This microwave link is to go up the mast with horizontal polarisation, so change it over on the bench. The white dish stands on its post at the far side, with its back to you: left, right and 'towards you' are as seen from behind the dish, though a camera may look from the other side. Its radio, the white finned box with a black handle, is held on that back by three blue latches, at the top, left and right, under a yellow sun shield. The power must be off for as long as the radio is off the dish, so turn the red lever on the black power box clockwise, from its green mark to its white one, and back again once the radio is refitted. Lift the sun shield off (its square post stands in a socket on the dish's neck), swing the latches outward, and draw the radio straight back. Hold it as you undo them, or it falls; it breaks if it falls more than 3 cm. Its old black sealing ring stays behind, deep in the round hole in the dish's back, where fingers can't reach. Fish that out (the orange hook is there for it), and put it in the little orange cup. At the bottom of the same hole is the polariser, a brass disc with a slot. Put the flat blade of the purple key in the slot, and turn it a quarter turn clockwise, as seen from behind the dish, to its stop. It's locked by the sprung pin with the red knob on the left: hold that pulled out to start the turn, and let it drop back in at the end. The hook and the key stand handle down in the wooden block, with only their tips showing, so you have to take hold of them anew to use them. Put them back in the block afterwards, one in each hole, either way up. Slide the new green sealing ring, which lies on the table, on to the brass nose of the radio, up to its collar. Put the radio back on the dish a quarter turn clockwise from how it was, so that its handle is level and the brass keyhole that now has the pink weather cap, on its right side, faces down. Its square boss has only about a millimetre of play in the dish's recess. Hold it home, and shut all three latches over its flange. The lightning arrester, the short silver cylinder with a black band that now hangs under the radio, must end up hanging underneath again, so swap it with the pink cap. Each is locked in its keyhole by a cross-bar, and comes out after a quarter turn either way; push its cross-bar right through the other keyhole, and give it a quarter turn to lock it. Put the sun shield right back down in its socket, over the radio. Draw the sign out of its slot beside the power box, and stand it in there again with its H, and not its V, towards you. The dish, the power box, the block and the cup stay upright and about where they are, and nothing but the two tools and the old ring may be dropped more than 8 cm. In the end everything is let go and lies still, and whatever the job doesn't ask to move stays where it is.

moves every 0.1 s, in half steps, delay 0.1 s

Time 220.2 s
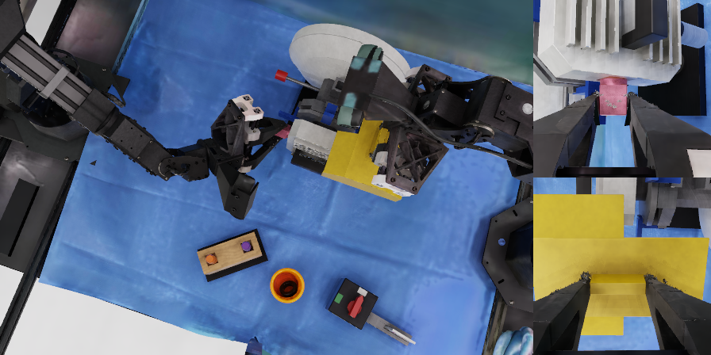C578 R531655296476596512534497594036 L503686308584539538481586453017

R457468545 L497500499522504491490
R461472542501504502490 L497500499522504491490
R462478539 L496500501524502490490
R466480538501504502490 L496500499524502490490
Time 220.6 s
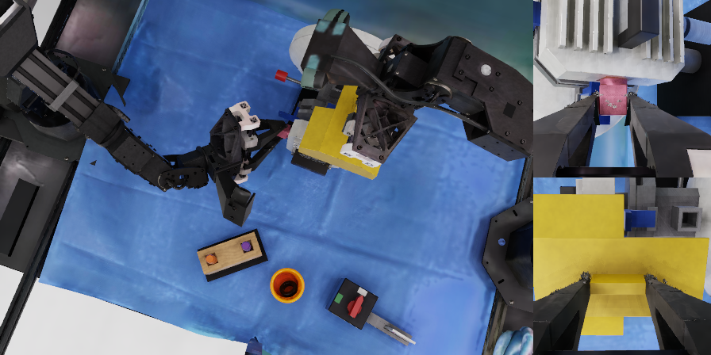C578 R524653303478597511537497593036 L503686308585531542485591462017

R472480532 L496502499521502493490
R477478526 L497502497517504495490
R486478515 L497500499513504496490
R492484509 L496500499515504495490
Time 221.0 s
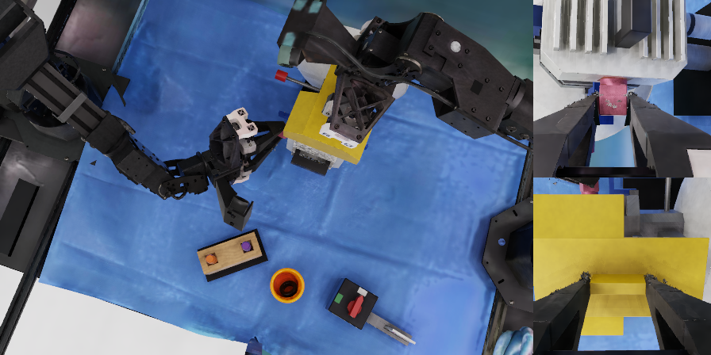C578 R519654309480597511538497592036 L503686308586523545489595472017

R497492503 L496500499517502493490
R498494501502500506490 L497502499519504492490
R500500500 L497500499519504494490
R502502499 L497500499519504494490
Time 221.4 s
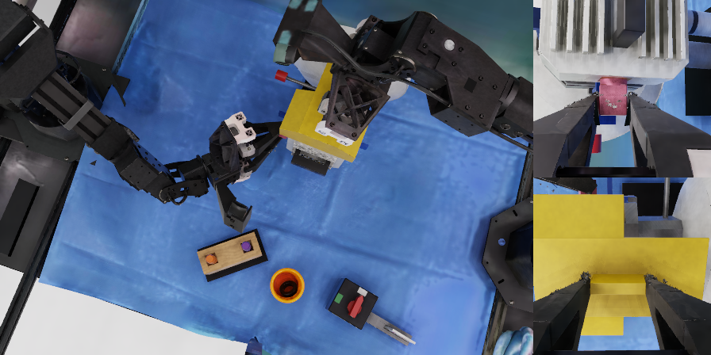C578 R518655309479597511538498592036 L503686308587517547492598480017

R502498499 L497500499517504495490
R504490501 L496500499526502490490
R502482499 L495500497537502484490
R504480499 L496502499530502489490
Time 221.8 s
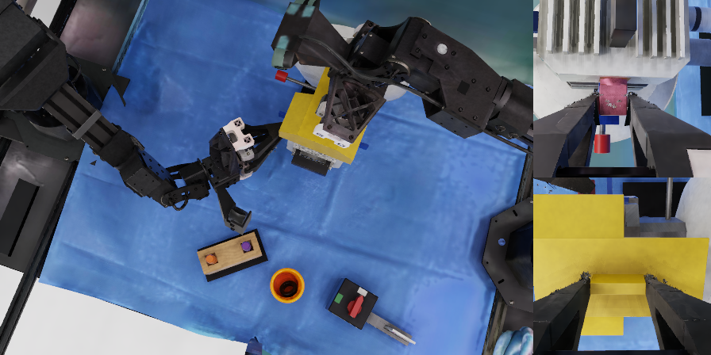C578 R518658309480597511538498592036 L503686308587505549497600494017

R504478499 L496500501515504495490
R504478501 L496500501506504498490
R504480499
R501480497 L496500499
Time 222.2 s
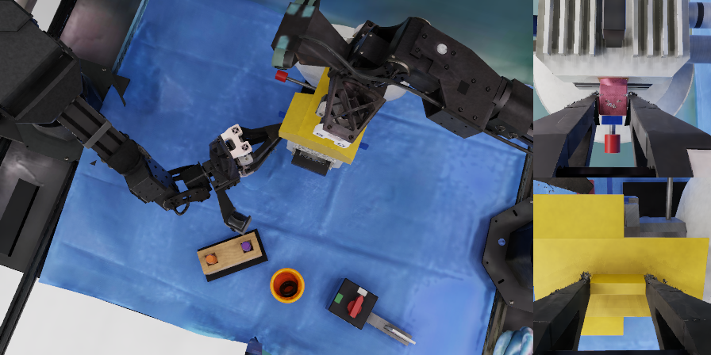C578 R518658309479597511538498592036 L503686308587501549499600499017

R502482499
R502488499
R500492500
R498496501
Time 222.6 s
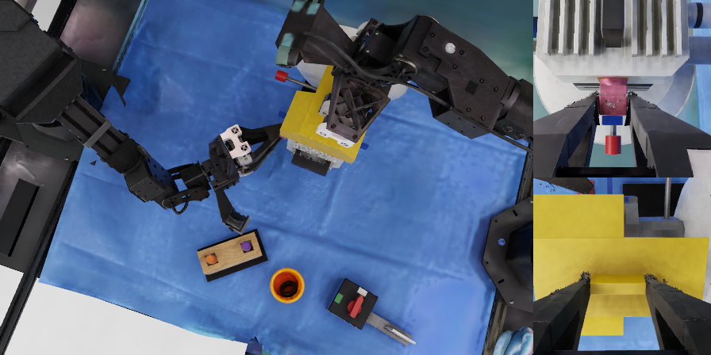C578 R519656309478597512539498592036 L503686308588500547500600500017

hold
hold
hold
hold
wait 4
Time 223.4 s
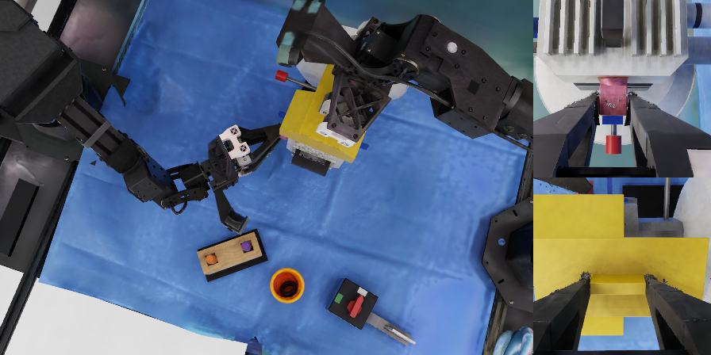C578 R519655309477597512538498592035 L503686308588500547500600500017

R500504500 L501500502500498500522
R498506501 L501500502500498500522
R498512501 L500500500500500500517
R500518500 L502496499
R502526499 L494498495
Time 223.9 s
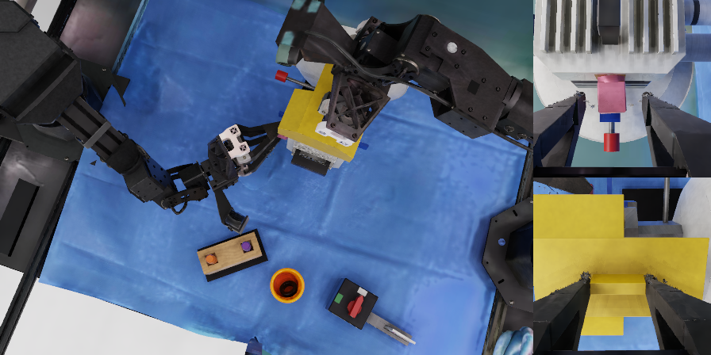C578 R518656310476596512538498592035 L503686308588501547499600500038

R504528499 L489498493
R504526499 L479496488
R504530499 L477494486
R504532501 L477492488
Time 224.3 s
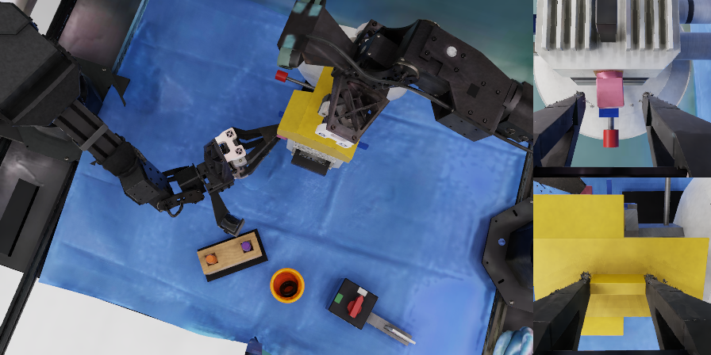C578 R518657310475596513538497592036 L500687306588501547499600501038

R504534499498500494490 L481490491
R502536499496500493490 L484492495
R502542499496500493490 L491492497
R502548499495502491490 L496492499
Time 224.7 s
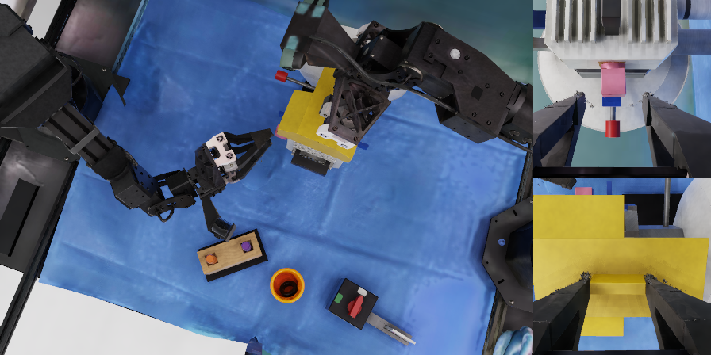C578 R518657310473595514538497592036 L497686304588501547499600500038

R502552499495502491490 L499494503
R502550499495502491490 L499494503
R502548499495500489490 L499494503
R503546501495502489490 L498494501
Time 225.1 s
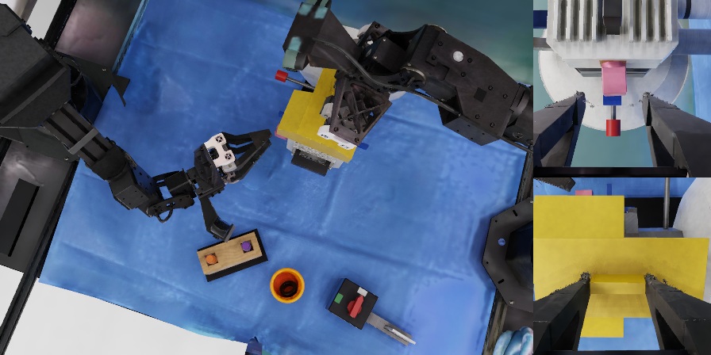C578 R518657310472595515538497592036 L497686305588501547499600500038

R504546501495502489490 L499496503
R504548501495502489490
R504548499494500487490
R504546499495500489490
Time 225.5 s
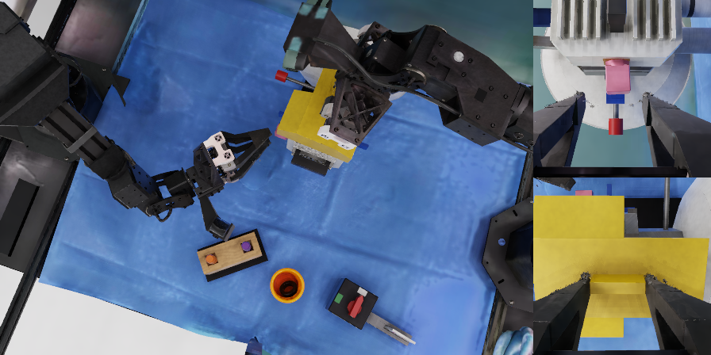C578 R518657310472595515538497592036 L497685305588500547500600500038

R504546499495502489490
R502546499494502487490
R504548499494500487490
R504548499494502487490
R504548501494502487490
R503548497494500487490
R504548501494502487490
R502546499495502489490
R504548499492502488490
R504546499495502489490
R504548499494502487490
R500500500500500500490
R500500500
R500510500
R500510500
R500510500
R500508500
R500496500
R502486499
R500476500
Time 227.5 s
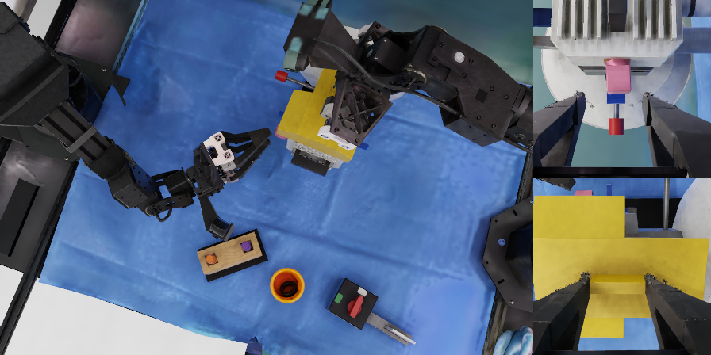C578 R518656310472595515538497592036 L497685305588500547500600500038

R499472503
R499492503
R499510503
R499522503
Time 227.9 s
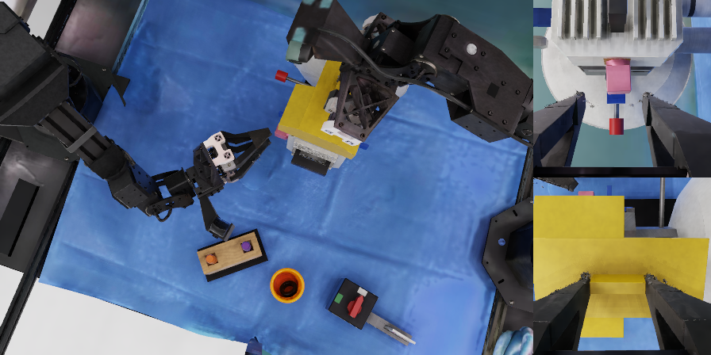C578 R518651310471594515538497592036 L497685305588500547500600500038

R498526501
R500530500
R500528500
R502522499
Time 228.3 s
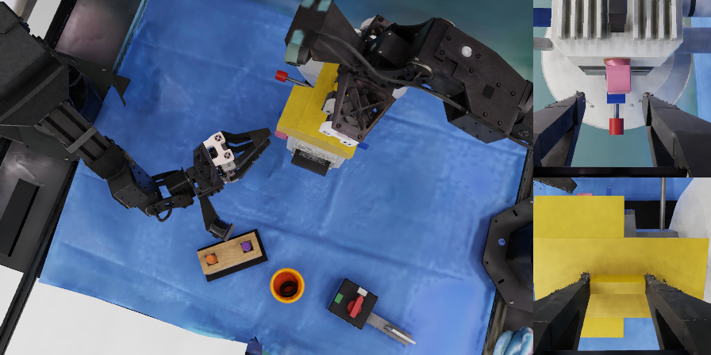C578 R518654310471594515538497592036 L497685305588500547500600500038

R502516499
R502514499
R502512499
R501512497
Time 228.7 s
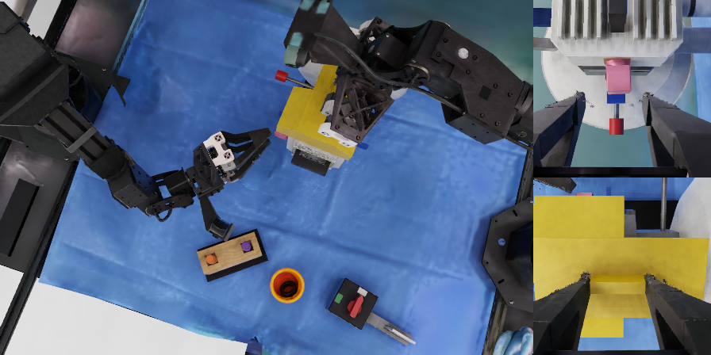C578 R518655310471595515538497592036 L497685305588500547500600500038

R502510499
R500508500
R500504500
hold
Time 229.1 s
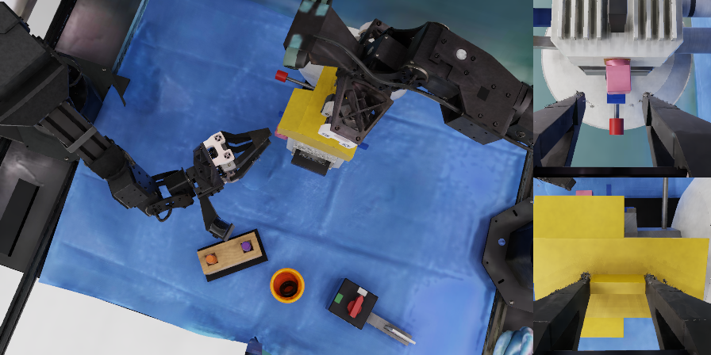C578 R518655310472595515538497592036 L497685305588500547500600500038

R502504499
R503506497
R503506497
R503500497
R503504495
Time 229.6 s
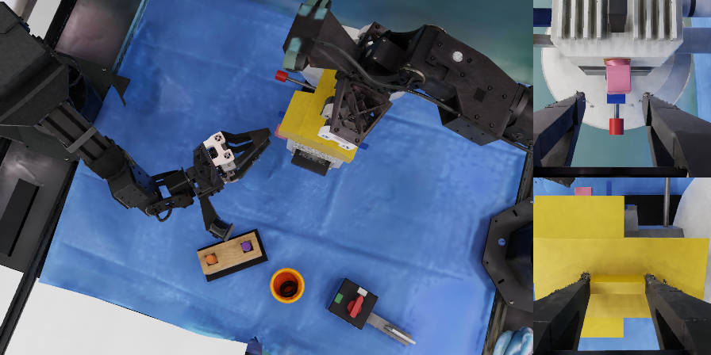C578 R519658309473595514538497592036 L497685305588500547500600500038

R503502497
R501508497
R500508500
R501508497
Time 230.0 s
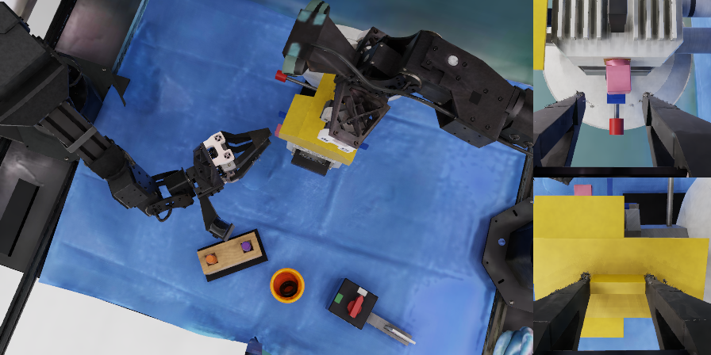C578 R519661309473595514538497592036 L497685305588500547500600500038

R501508497
R502504499
R501502497
R501502497
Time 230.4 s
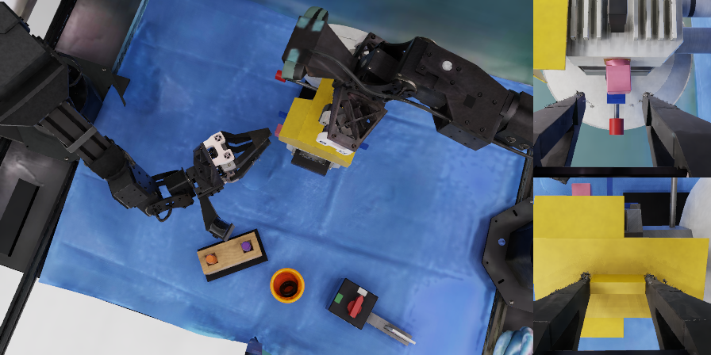C578 R519664309473595514538497592036 L497685305588500547500600500038

R501504497
hold
hold
hold
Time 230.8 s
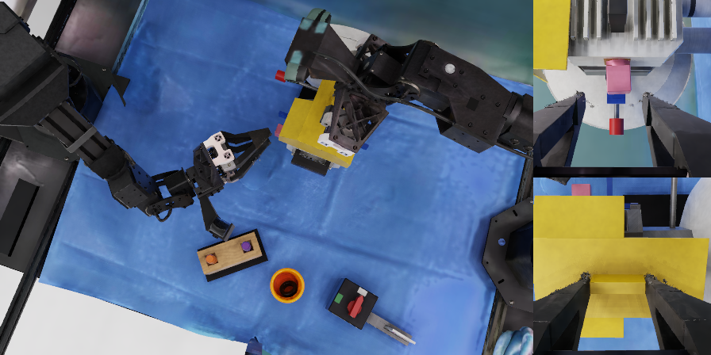C578 R519664309472595514538497592036 L497685305588500547500600500038

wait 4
R500502500499500498509 L466482513
L434466523
L412454525
L406450527
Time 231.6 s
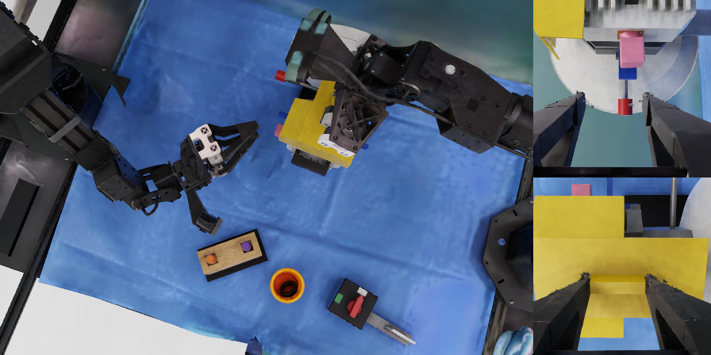C578 R519664309472595515538497592036 L488680308588500547500600500038

R510468493 L439470519
R526436488 L472490511
R560430471 L492500507
R591428457502500506500 L497502503
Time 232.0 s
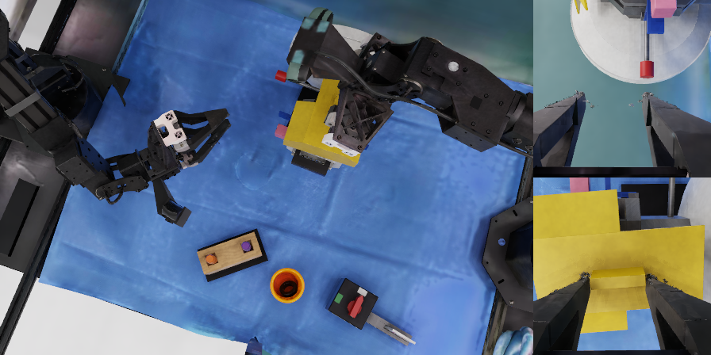C578 R524660308476596513538497592035 L480676310588500547500600499038

R598454432504488505500
R589488422502478499514
R547532404501458491500
R510562386503442489494
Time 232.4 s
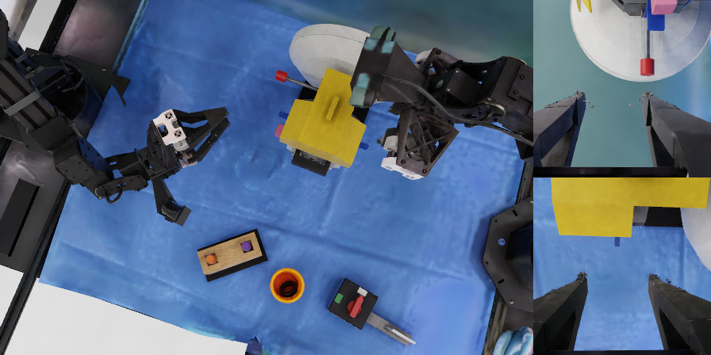C578 R539657296476596512528495596047 L480676310588500547500600500038

R492580375503432484487
R489582376503430484492
R490580382502430487500
R490584382502428485500
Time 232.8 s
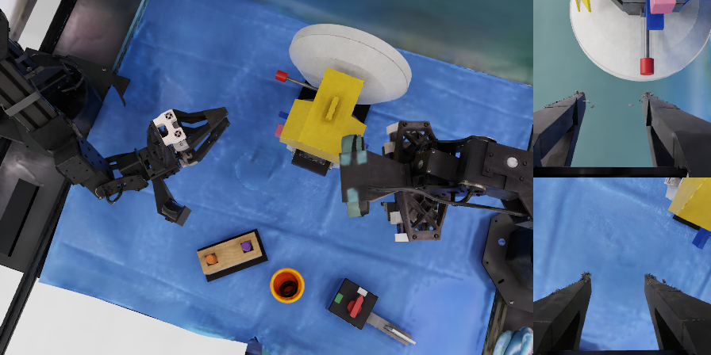C578 R538671275482598504485493599035 L480676310588500547500600500038

R490588382502428485500
R492590379503428482500
R492590381502430485500
R492588381502430485500
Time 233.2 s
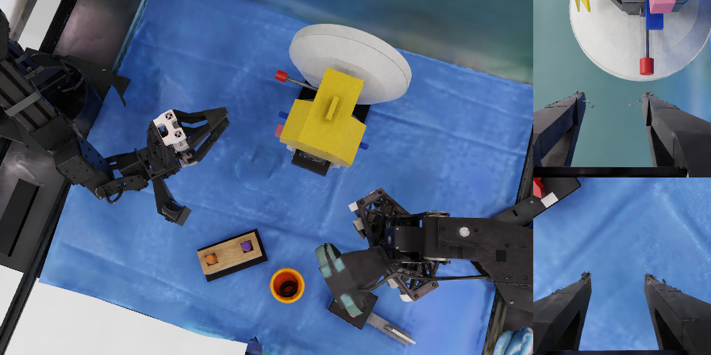C578 R536687255492600500443495582035 L480676310588500547500600500038

R492588381502430487500
R492588381502430487500
R496556421501454491500
R497522463499480498500
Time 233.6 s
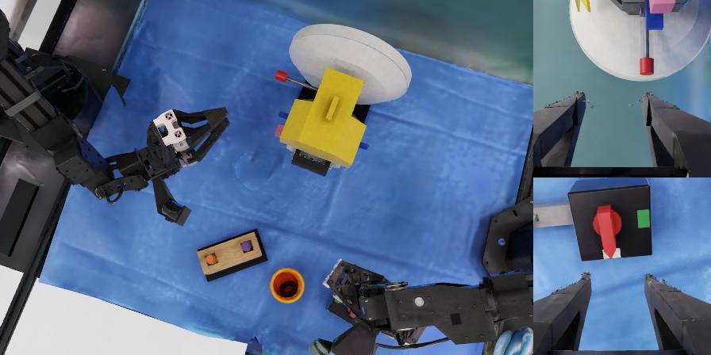C578 R536702236502600501415501552035 L480676310588500547500600500038

R493498490
R492494496
R492494496
R492494496
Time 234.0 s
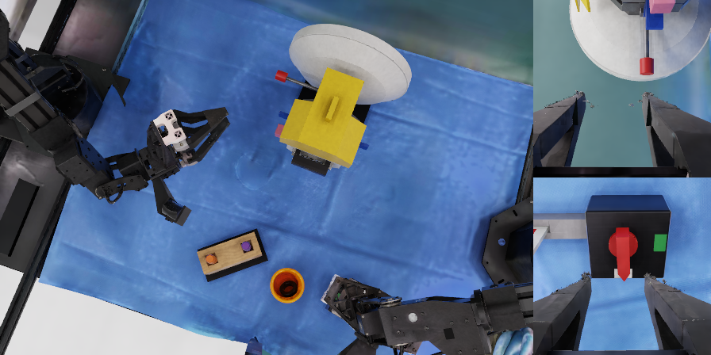C578 R535703235502600500414501551035 L480676310588500547500600500038

R497496497
R497494497
R497496499
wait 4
R500514500
R499528503
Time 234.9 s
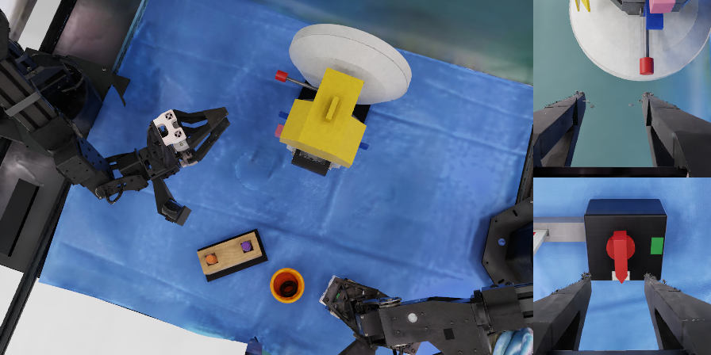C578 R534702235500600500414500551035 L480676310588500547500600500038

R503538501
R507540502
R507534502
R509532501
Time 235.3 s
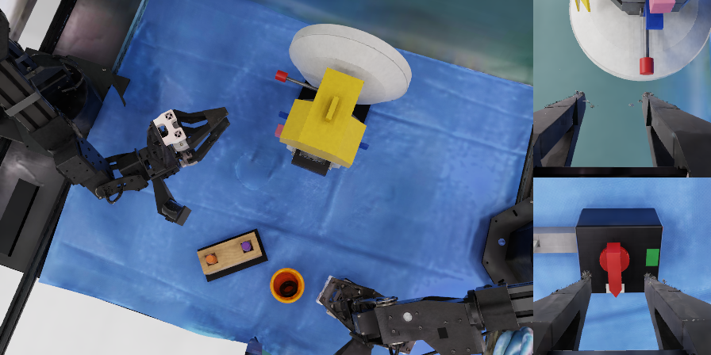C578 R533707235499600499414499551035 L480676310588500547500600500038

R509528503
R509528501
R509528503
R509526503
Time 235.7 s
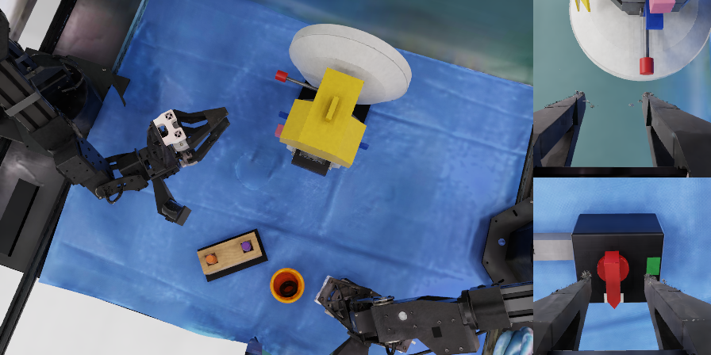C578 R533710235499600499414499551035 L480676310588500547500600500038

R511520501
R511516503
R511514501
R511512501
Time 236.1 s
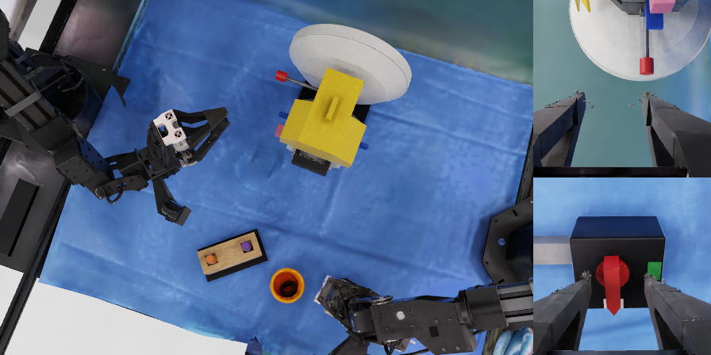C578 R533711235499600499414499551035 L480676310588500547500600500038

R511512501
R511510503
R507508502
R504504501
R503504501
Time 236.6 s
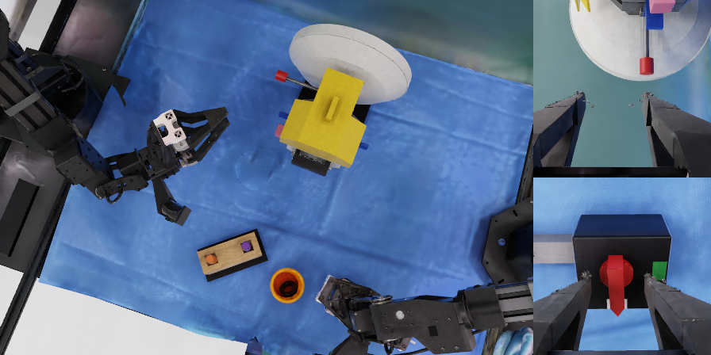C578 R534712235500600500414500551035 L480676310588500547500600500038

hold
hold
hold
R500500500500500500466
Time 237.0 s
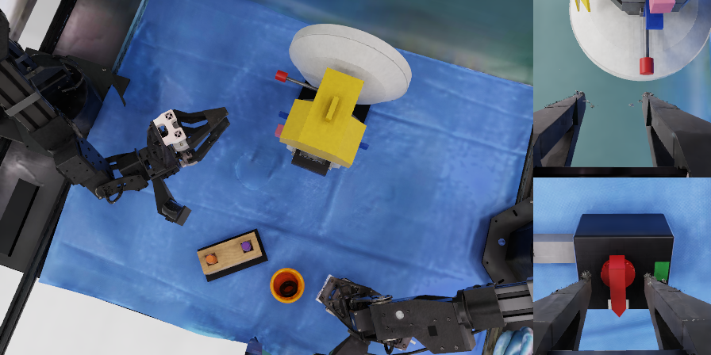C578 R534712235501600500414501551035 L480676310588500547500600500038

R499498498500500500466
R500500500500500500480
R500500500500500500491
R500498500500500500491
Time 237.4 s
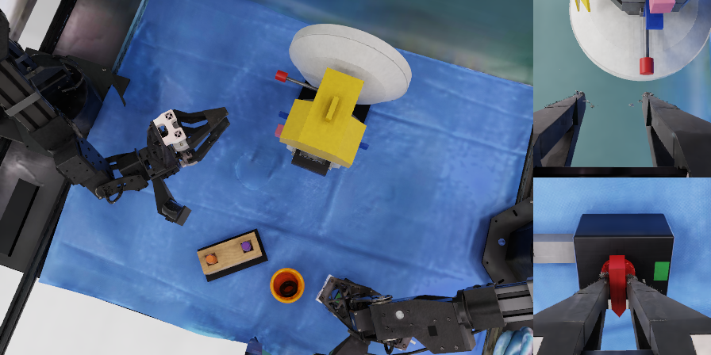C578 R534712235501600500414501551010 L480676310588500547500600500038

R500498500500500500491
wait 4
R500500500500470500491
R498500501501440502491
R500498500501424502491
R499498498501420502491
R502500499501420502491
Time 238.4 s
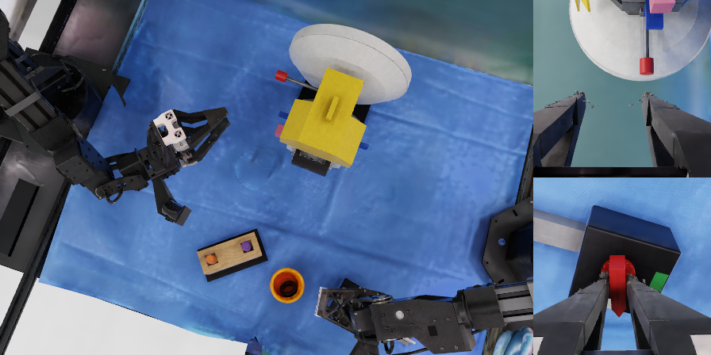C578 R534712235501600500401501516010 L480676310588500547500600500038

R502500499500420500491
R500500500501420502491
R502500499501420502491
R501500497501420502491
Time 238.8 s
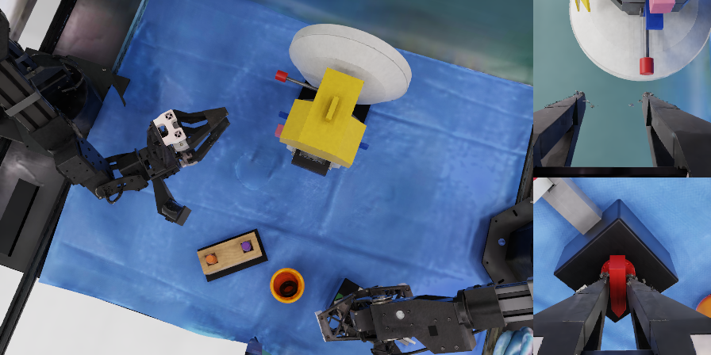C578 R534712235500600500409500458010 L480676310588500547500600500038

R502500499502420499491
R502500499502420499491
R502500499501422502491
R502500499500452500491
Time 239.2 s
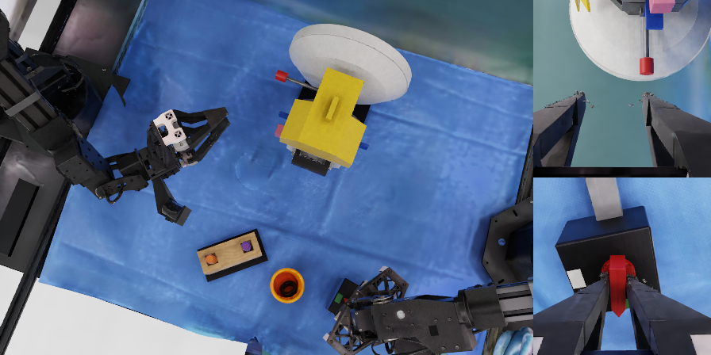C578 R534712235500600500443500418010 L480676310588500547500600500038

R502500499500480500491
hold
hold
hold
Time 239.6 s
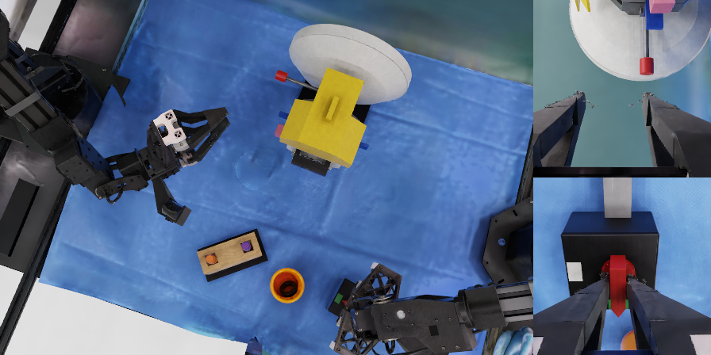C578 R534712235500600500449500414010 L480676310588500547500600500038

hold
hold
hold
hold
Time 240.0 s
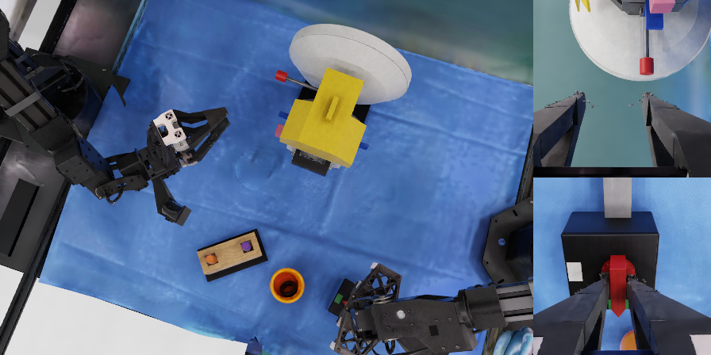C578 R534712235500600500450500413010 L480676310588500547500600500038

hold
R500500500500500500531
R503500501500502500531
R501500502500500500523
R498496501500500500505
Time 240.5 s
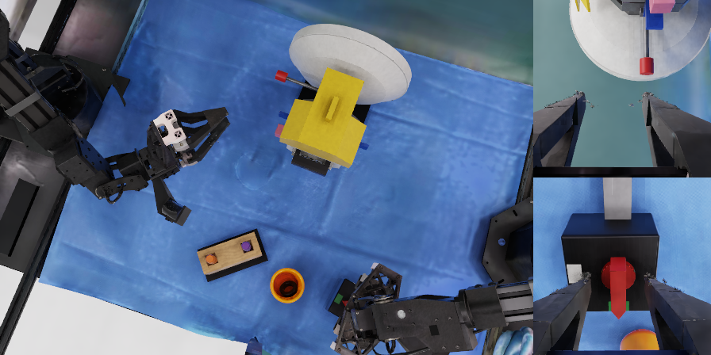C578 R535712235500600499450500413039 L480676310588500547500600501038

R498462501
R500428500
R496404501
R494398502
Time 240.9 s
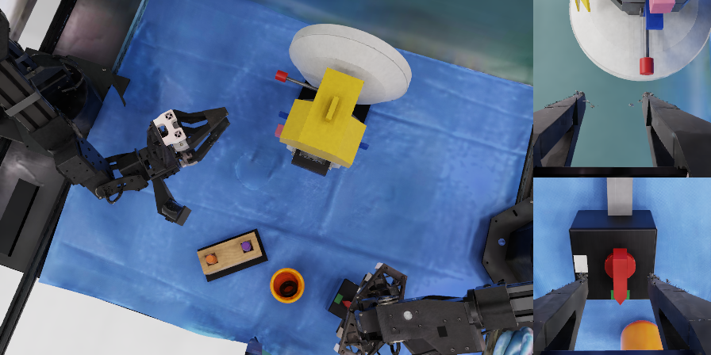C578 R535703234501600499450500413039 L480676310588500547500600501038

R492432502
R493466504
R493488504
R493492504
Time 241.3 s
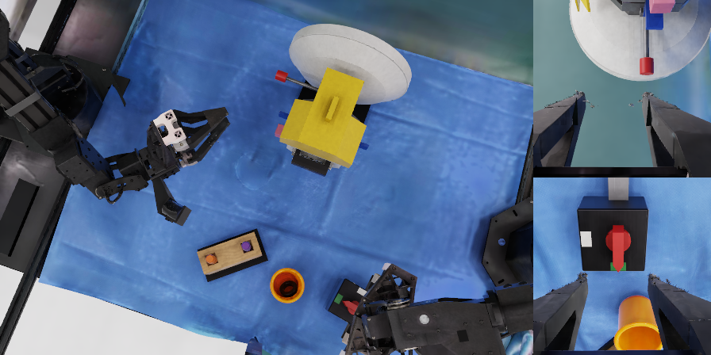C578 R535696234501600499451500413039 L480676310588500547500600501038

R491492505
R491494505
R495496504
R495498506
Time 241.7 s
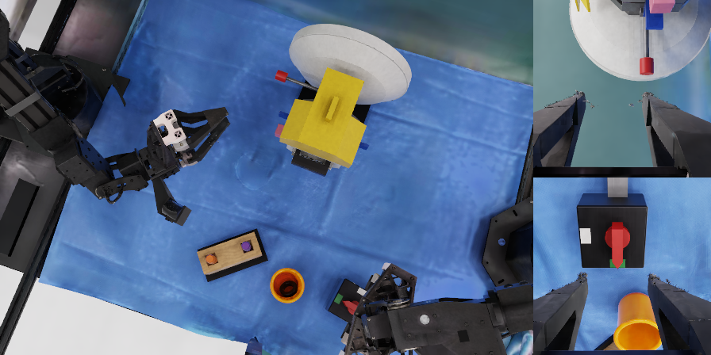C578 R535695234501600499451500413039 L480676310588500547500600501038

hold
hold
hold
hold
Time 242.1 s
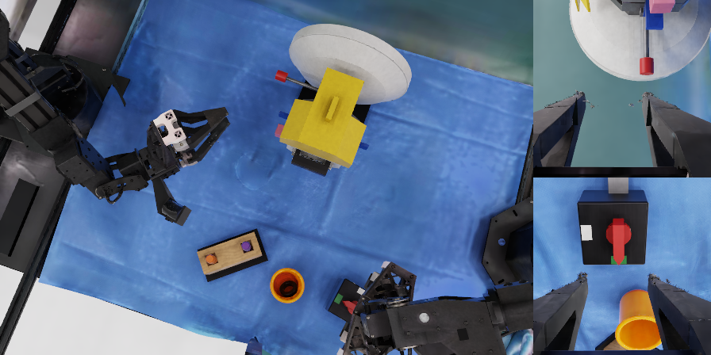C578 R534695235500600499450500413039 L480676310588500547500600501038

hold
hold
hold
hold
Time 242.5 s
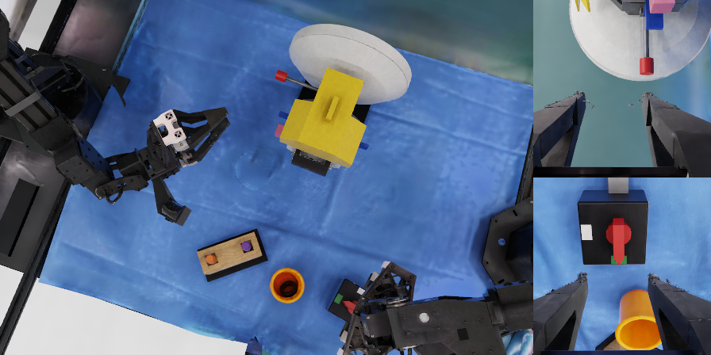C578 R534695235500600499450500413039 L480676310588500547500600501038

hold
hold
hold
hold
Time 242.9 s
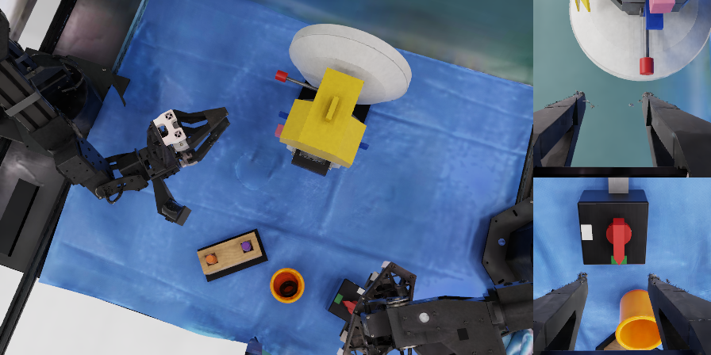C578 R534695235500600499450500413039 L480676310588500547500600501038

hold
hold
